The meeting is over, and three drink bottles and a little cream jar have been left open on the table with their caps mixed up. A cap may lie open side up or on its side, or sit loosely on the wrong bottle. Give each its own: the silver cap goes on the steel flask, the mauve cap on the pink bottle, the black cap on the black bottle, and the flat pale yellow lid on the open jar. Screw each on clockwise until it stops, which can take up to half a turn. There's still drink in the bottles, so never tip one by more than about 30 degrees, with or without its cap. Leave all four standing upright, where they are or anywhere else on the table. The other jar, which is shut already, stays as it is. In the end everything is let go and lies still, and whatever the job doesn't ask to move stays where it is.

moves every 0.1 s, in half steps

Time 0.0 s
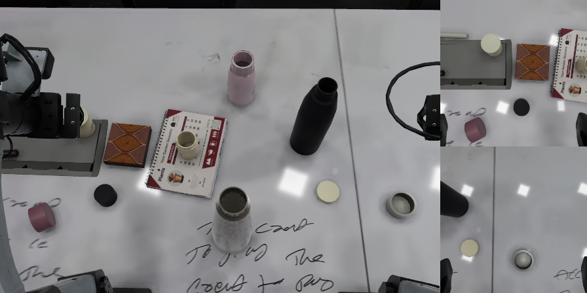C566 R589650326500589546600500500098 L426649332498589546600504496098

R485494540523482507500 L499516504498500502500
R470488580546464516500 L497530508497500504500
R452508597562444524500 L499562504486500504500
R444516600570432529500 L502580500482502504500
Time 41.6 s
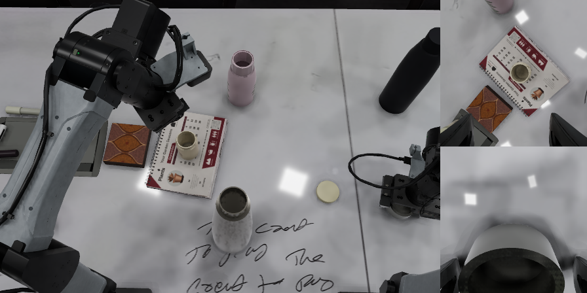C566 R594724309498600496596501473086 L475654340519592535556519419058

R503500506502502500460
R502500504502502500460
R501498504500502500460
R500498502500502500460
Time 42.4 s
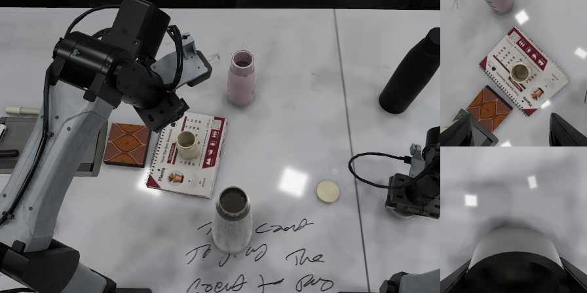C566 R594725310498600496596501472059 L475654340519592535556519419058

hold
hold
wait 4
R486480518513494504490 L518500484486502484500
R473460538527490509490 L536498465474506467500
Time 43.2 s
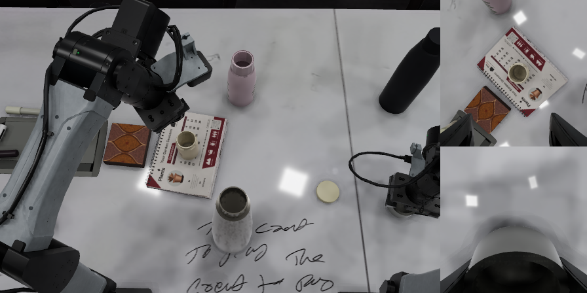C566 R594724311497600497596502472059 L475655339521592532555515418058

R445430559554480511490 L547492460466508454500
R423404578576472512490 L555480459463506448500
R401392577593462516490 L558472462463506444500
R390394566595456518490 L562466464463506444500
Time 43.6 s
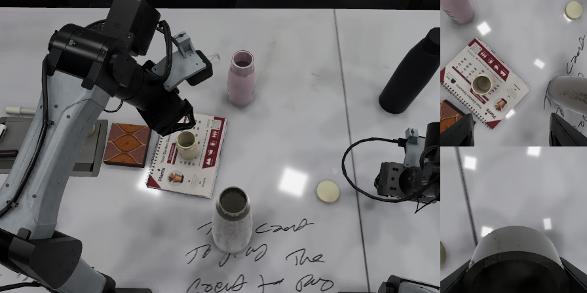C566 R583711320490594532598514487059 L481655335542590515554488417058

R382394557595450520490 L560464464463506444505
R380386556597446520490 L558462464461506445505
R379374550600442522490 L556460467459506445509
R378366542601438519490 L555458469457504445506
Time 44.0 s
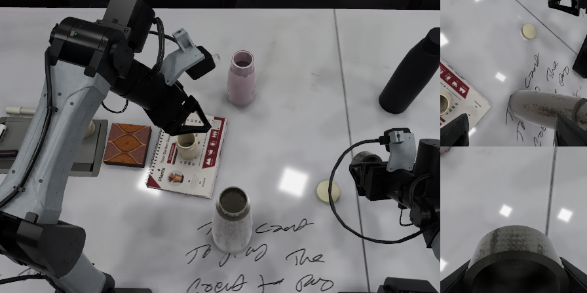C566 R568699325472574561596523516059 L488653331560580500548464420065

R375356528603436519490 L555456469453504446509
R373348516605432517490 L555452471451504446506
R375338498607432517490 L555452473449504446509
R379330483609432516490 L554454477447502446506
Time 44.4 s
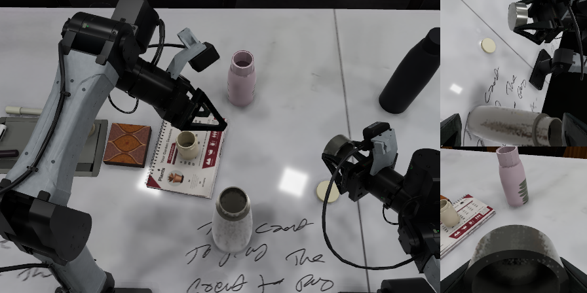C566 R548681327441536572580516558059 L496649329578560481534435432078

R383328465609432516490 L554454479447502446509
R387326450611432516490 L552456483447502446506
R396342443601438517490 L553466487452504452500
R403364438591442517490 L551472491456504459500
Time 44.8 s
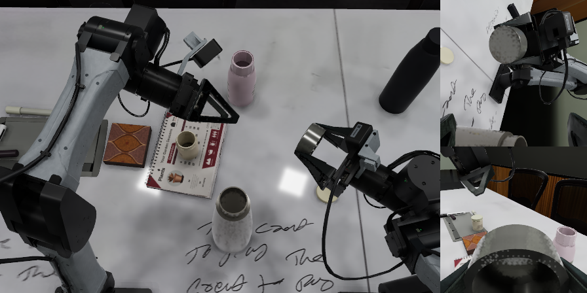C566 R530662324417502556555493583059 L502647328588536470518415451085

R422390445574454515490 L545480486466504470500
R440406455564464512490 L538484483475504479500
R464424470546478510490 L526486479480504488500
R480446482531488506490 L515478474487504492500
